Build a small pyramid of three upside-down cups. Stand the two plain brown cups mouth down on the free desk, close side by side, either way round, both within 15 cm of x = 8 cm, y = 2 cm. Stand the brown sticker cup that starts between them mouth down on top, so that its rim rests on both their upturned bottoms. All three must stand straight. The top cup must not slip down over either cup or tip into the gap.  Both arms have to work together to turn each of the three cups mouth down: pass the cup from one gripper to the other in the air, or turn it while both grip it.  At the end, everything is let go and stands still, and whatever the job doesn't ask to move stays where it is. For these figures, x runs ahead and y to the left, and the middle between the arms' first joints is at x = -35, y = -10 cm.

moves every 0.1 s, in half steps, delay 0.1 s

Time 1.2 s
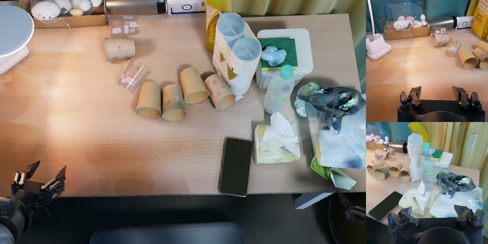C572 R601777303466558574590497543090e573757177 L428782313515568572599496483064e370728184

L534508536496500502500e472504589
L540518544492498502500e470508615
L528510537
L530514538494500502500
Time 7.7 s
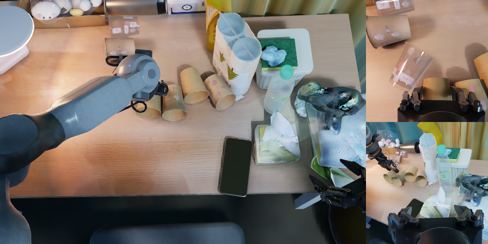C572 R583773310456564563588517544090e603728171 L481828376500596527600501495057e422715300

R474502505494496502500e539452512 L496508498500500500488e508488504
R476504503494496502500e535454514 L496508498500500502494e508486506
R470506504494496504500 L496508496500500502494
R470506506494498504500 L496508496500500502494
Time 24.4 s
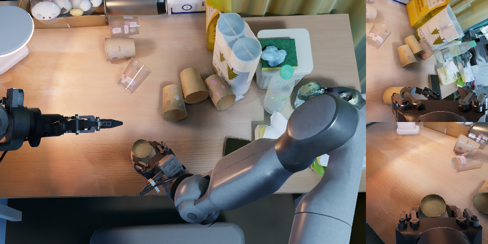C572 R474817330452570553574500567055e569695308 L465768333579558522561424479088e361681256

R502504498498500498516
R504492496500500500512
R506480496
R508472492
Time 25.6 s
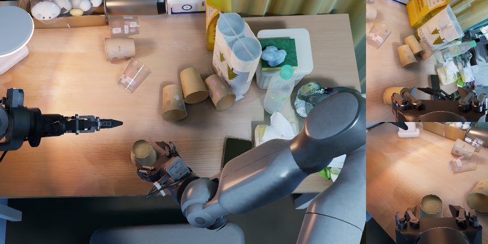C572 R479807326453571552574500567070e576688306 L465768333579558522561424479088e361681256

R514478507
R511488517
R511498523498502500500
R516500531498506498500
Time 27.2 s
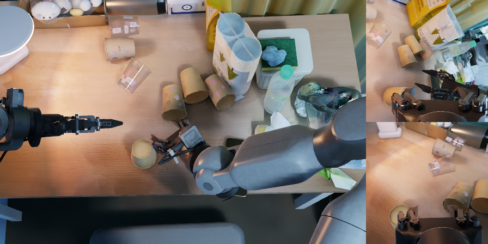C572 R489807342458575551578501562064e584683302 L465768333579558522561424479088e361681256

R507496522
R509498522500504500500
R511500525
R514500531498504500500
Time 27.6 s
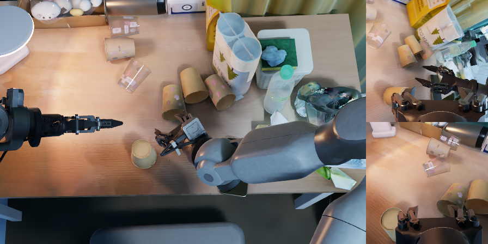C572 R491808347459576551579501561064e585682302 L465768333579558522561424479088e361681256

R516500533
R514498535500504498500
R514500533498504498500
R510500531e508504496
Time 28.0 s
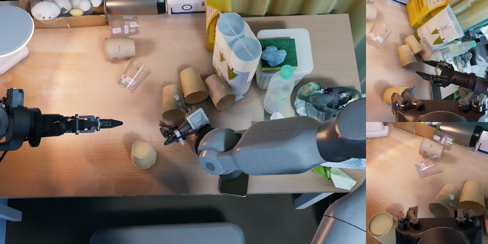C572 R494809352462577550581502559064e585682301 L465768333579558522561424479088e361681256

R512498533500504500500e508506496
R514500531
R513502527498504500500
R515502529496506498500
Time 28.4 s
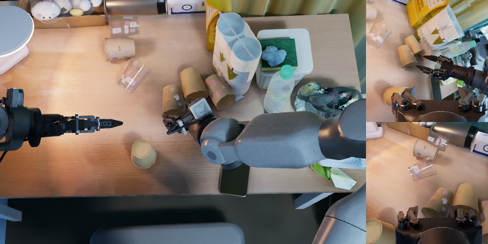C572 R496809357463578551582502558064e586683301 L465768333579558522561424479088e361681256

R514502531496506498500
R510500531
R510500531498504500500
R513502529498506498500
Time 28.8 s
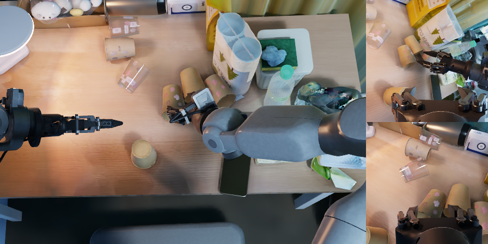C572 R499810363465579550583502555064e586683301 L465768333579558522561424479088e361681256

R510500531498506498500
R511502529496504498500
R511502529496506500500
R507500520
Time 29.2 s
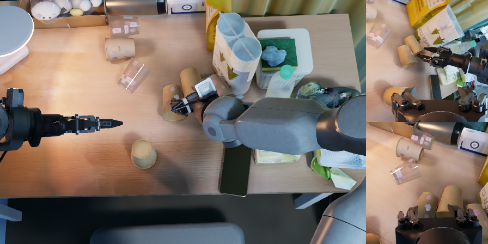C572 R503810369469581549586502551064e584683302 L465768333579558522561424479088e361681256

R505500516498504498500
R507502518494506498500
R507500524496506498500
R505498520
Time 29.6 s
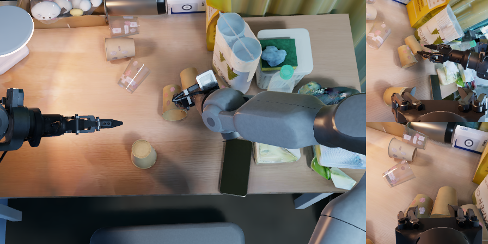C572 R504811372471583548587502549064e583683302 L465768333579558522561424479088e361681256

R503502514496506498500
R505502514494508498500
R503498518496506498500e496508502
R501500512e500508500
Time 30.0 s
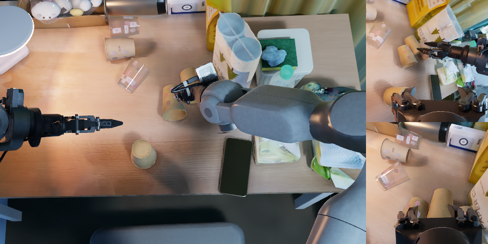C572 R506811375475585547589502545064e582683303 L465768333579558522561424479088e361681256

R501500510496506500500
R505502510494508498500
R503498514496508498500
R501500512496508498500
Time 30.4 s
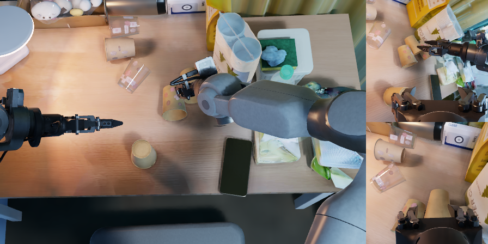C572 R507812377478586545591502541064e581684304 L465768333579558522561424479088e361681256

R503500510494508498500
R500500508494506498500
R500498510494508498500
R502500508494510496500
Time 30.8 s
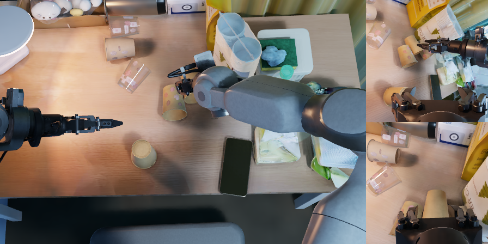C572 R508812378482589543593502536064e578684305 L465768333579558522561424479088e361681256

R500498508496506498500
R498500506496506498500
R502500508494510498500
R500500508494510498500
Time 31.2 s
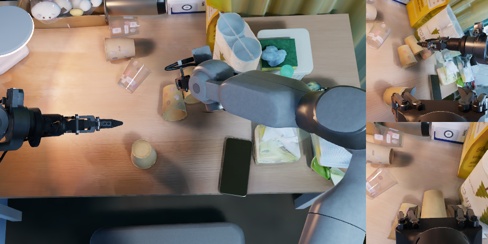C572 R509812379487591540596501529064e575684306 L465768333579558522561424479088e361681256

R500498510494508498500
R500500510496506498500
R501500512
R500502506
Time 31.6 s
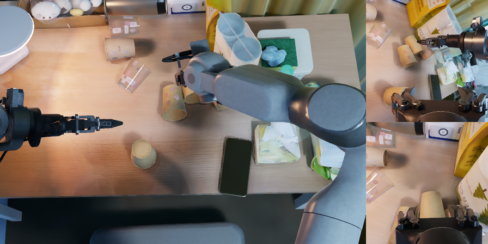C572 R510812381490592538597500525064e573685307 L465768333579558522561424479088e361681256

hold
hold
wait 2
R496506502
R496516506
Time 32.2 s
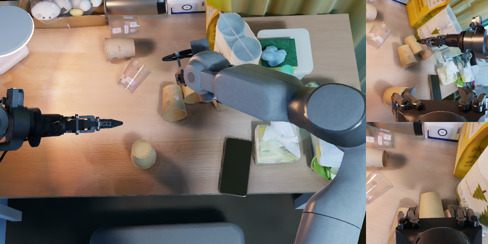C572 R510813382490592538597500525064e572686307 L465768333579558522561424479088e361681256

R496524510
R496528510
R496530510
R496530510
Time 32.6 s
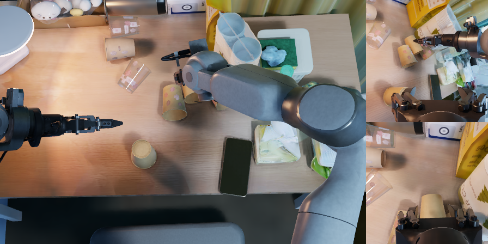C572 R509817384490592538597500525064e570689308 L465768333579558522561424479088e361681256

R498520508
R500520506
R500526508
R500530510
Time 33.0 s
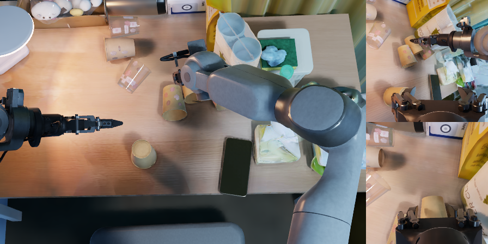C572 R508822386490592538597500525064e567693308 L465768333579558522561424479088e361681256

R498528508
R498528510
R498530510
R500524506
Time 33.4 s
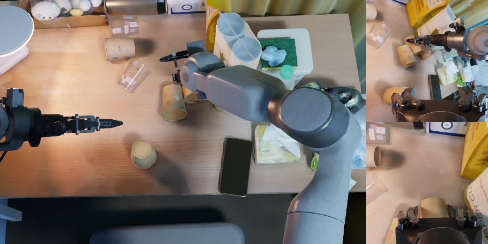C572 R507827388490592538597500525064e564696309 L465768333579558522561424479088e361681256

R500516502498500498494
R500512504498500498494
R500506504500500500488
R500504500500500500488
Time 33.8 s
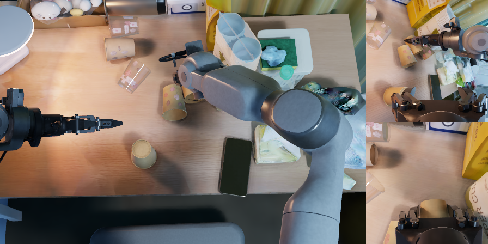C572 R507830388490592537597500525058e562699309 L465768333579558522561424479088e361681256

R502502500500500500488
R502500500500500500488
R502490500500500500494
R502478500500500500494
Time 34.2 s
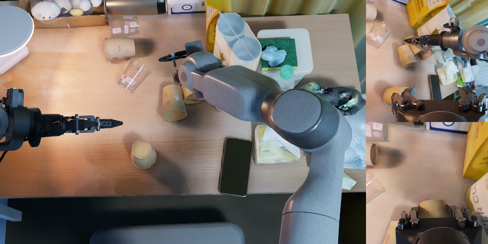C572 R507830388490592537597500525055e562698309 L465768333579558522561424479088e361681256

R502468500500500500494
R502466502500500500504
R500466502
R500464504
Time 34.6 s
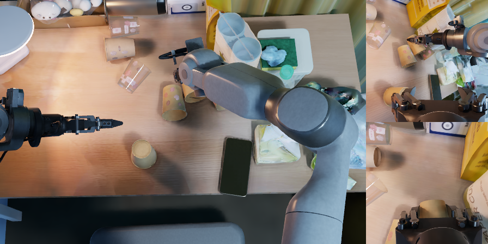C572 R507825388490592537597500525055e564695309 L465768333579558522561424479088e361681256

R500464502
R500470502
R500470500
R498468496502500502500
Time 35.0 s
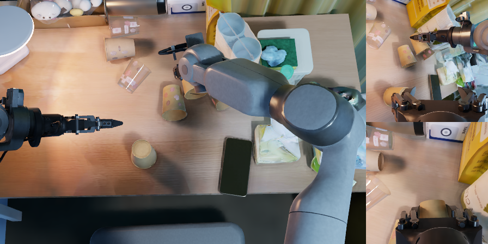C572 R507819388490592537597500525055e565691309 L465768333579558522561424479088e361681256

R496466496504498502500
R498466496
R498466498504498502500
R496464498
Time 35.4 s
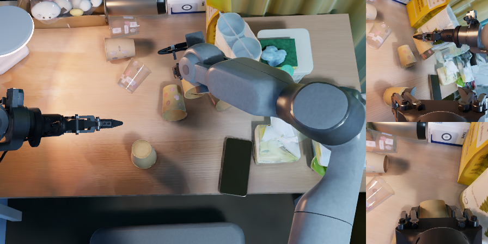C572 R507813387489592539596501527055e568687308 L465768333579558522561424479088e361681256

R498476498
R494480492504498502500
R491482482508496504500
R491480478508494504500
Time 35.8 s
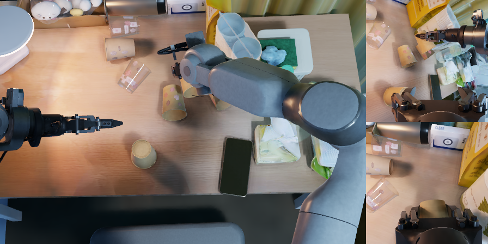C572 R505809386487590541596501528055e571685307 L465768333579558522561424479088e361681256

R493480476508494504500
R493478480508494504500
R497486484504496502500
R495490484506496504500
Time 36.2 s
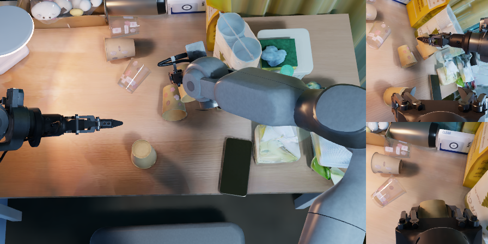C572 R503806381482588544595503532055e576682305 L465768333579558522561424479088e361681256

R491490480510494504500
R491492472508492504500
R489492471508492506500
R489490473510492506500
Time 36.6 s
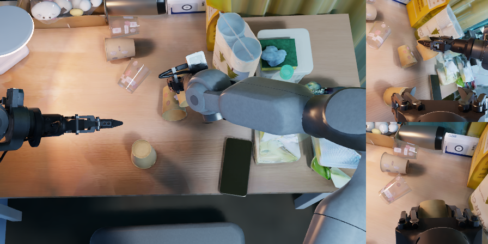C572 R501804377477584549593504537055e579682304 L465768333579558522561424479088e361681256

R491494472508494504500
R491492474508494504500
R489490473508494506500
R489492471508492506500
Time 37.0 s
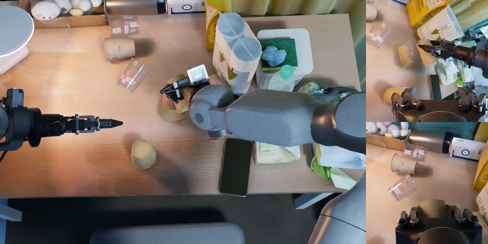C572 R498802372471579553591505542055e584682302 L465768333579558522561424479088e361681256

R489492471508492506500
R491492472510494506500
R491494474508494504500
R492496470506494504500
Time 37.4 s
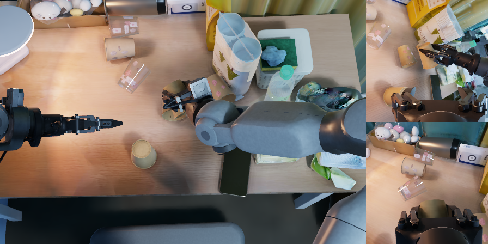C572 R495800367465575557588506547055e587682300 L465768333579558522561424479088e361681256

R489494471508494504500
R490496469508492504500
R490496469508492506500
R490496469508494506500
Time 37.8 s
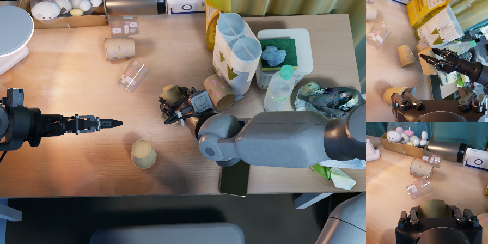C572 R493799363460570559585506552055e589683299 L465768333579558522561424479088e361681256

R492498470508494504500
R489494471508492504500
R491492472508492506500
R491492472508494506500
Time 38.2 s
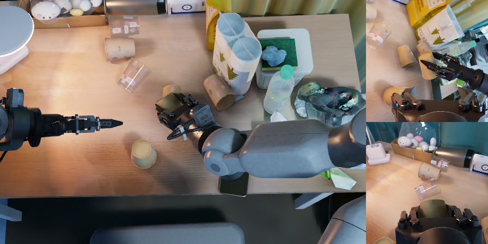C572 R490797358454564561582506557055e591684298 L465768333579558522561424479088e361681256

R492494470508494506500
R489492471510492506500
R493496476506494504500
R495494478506494504500
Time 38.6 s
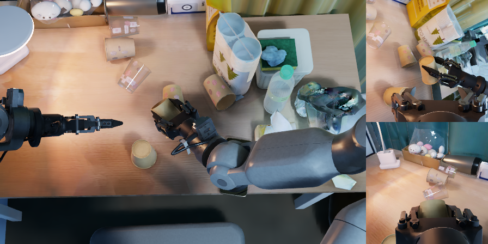C572 R487795352447558562579505562055e593685297 L465768333579558522561424479088e361681256

R491484480510494506500
R493484476510494506500
R491486474510492506500
R493486476510492506500
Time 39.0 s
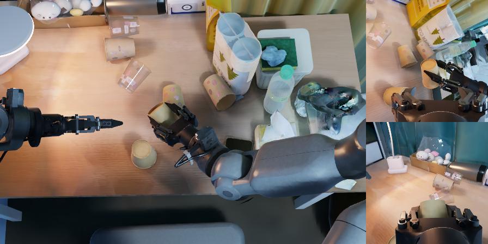C572 R485791349441550563575504566055e594686296 L465768333579558522561424479088e361681256

R495486478510492506500
R495482478510492506500
R495482480510492506500e523514483
R495484482508494504500e525518483
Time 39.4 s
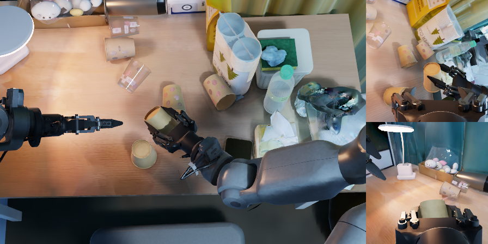C572 R483787345435543563570502571055e596687295 L465768333579558522561424479088e361681256

R499488486506496504500
R497486488506496504500
R498492494
hold
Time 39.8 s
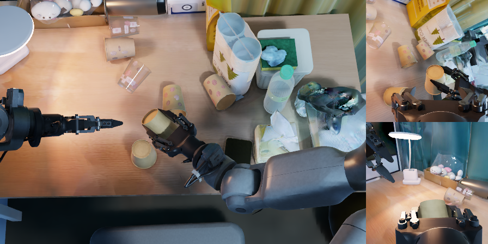C572 R482784342432538562568500574055e598689293 L465768333579558522561424479088e361681256

hold
hold
L510506502500500500494
L520514507500500500494
L518514505500500500488
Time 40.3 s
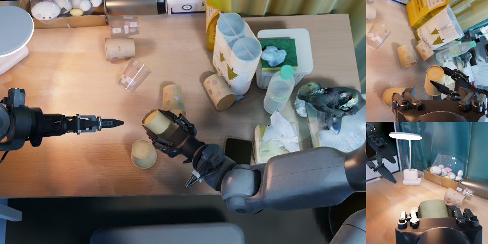C572 R482784342432538563568501574055e599690293 L467769333579558522561424479084e362681258

Re512510491 L516514505500498500490
Re515512489 L520516507500498500493e515492527
L524518507e518492531
L522518507
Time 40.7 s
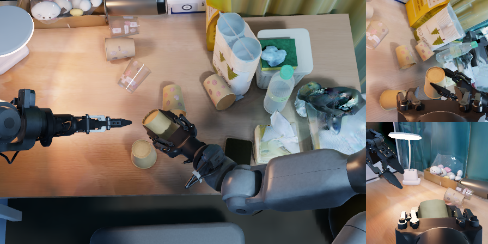C572 R482784342432538563568501573055e600691292 L472772335579557522561424479074e364681263

L522518507502498500500
L522520505
L520516503
L522514505
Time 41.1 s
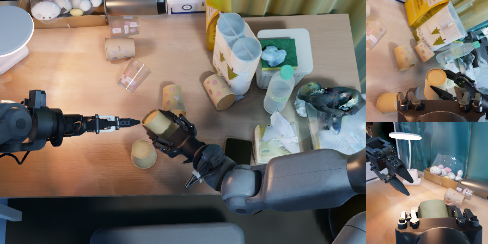C572 R482784342432538563568501573055e600691292 L475775336579557523561424479074e367682267

Re510510491 L522516509
Re510510491 L524516507
L522518509500498498500
L522518509
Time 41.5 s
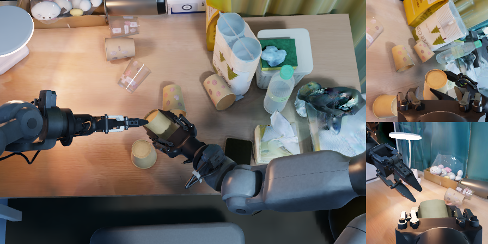C572 R482784342432538563568501573055e601692291 L480779338579557524561424479074e370684271

L522518507
L516508505
L514510505500500500494
L518514507500498500494
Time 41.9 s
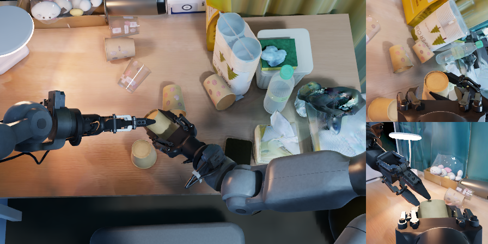C572 R482784342432538563568501573055e601692291 L484781338579556524561423479074e372685274

L524518507500500500488
L520514507500500500488
L516512507500500500488
L514510507500500500488
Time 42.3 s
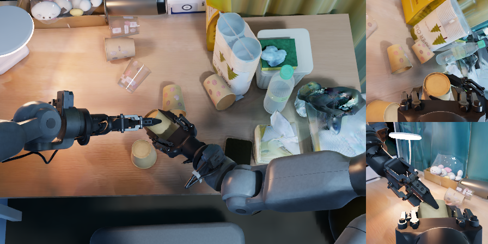C572 R482784342432538563568501573055e601692291 L488784339579556524561423480060e375687278

L508506504500500500488
L504502502502498500488
R496496498 L502500502502498500494
R496496498 L502500500500500500494
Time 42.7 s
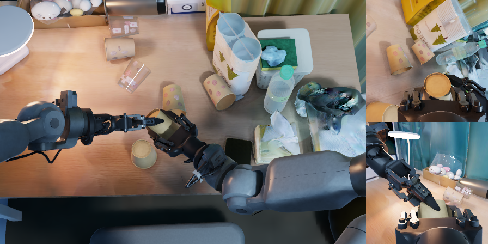C572 R483785343432538563568500573055e602693291 L489785340579556524561423479056e376688279

R496496496 L500500500500500500494
R496496496 L500500500500500500504
R496496496500500502524
R496496496500500502524
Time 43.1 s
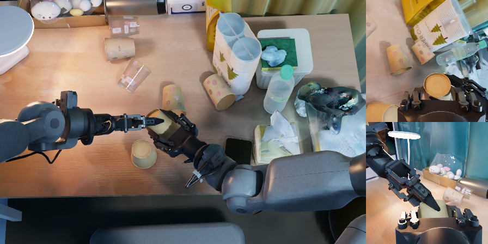C572 R483785342432538563568501573058e602692290 L489785340579556524561423479056e376688279

R506498494500500500518
R520502497
R526498491
R531494490e531496472
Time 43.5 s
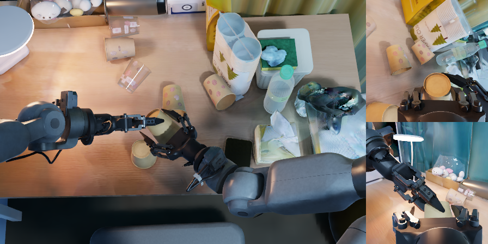C572 R482783340431537562567501574078e603692289 L489785340579556524561423479056e376688279

R533492488e534496470
R533492490
R524496493 L498500500
R524496493 L496500500502500504500
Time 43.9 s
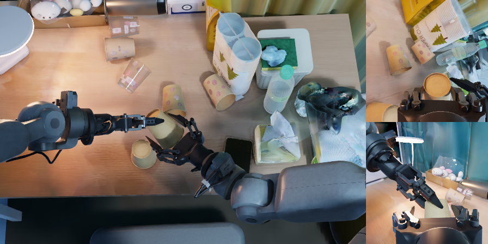C572 R486781336431537562567501574079e608691285 L489785340579556524561423479056e376688279

R527496489 L492500498504502506500
R531496488 L492498496506502504500
R533494488 L492500494504500504500
R533494488 L492502492504502504500
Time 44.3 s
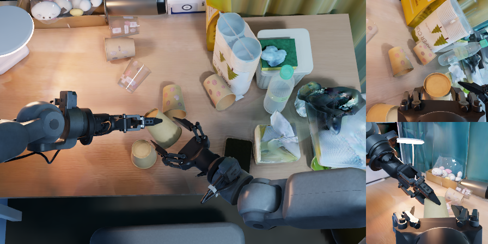C572 R490779333431537562567501574079e612690281 L488785340577558525563426477056e375687278

R526496495 L496498496
R524506503496506496500 L486500493508502508500
R524512507494508496500 L477498489513502513500
R524512507496508498500 L477498485513504513500e479494475
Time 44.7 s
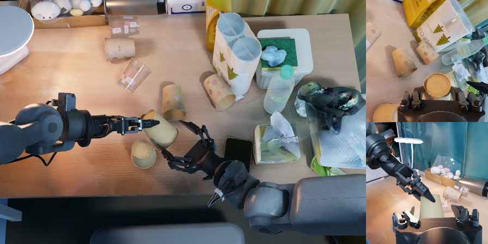C572 R493778331432538562568502573079e614688277 L485785339574561528567431472056e374686277

R519518515496508496500 L481500485511504513500e481496477
R513526523494508496500 L487496489509504510500
R507528526494508496500 L487494489510504508500
R507528526494508496500 L482498491510502508500
